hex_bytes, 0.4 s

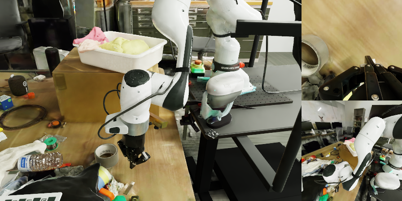R -62 600 597, -7 100 7, 77 9 -63, 0. Camera 659, 0 50 87, 100 0 0

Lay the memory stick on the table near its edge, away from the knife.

6CE8B980B7747EC65ED4B
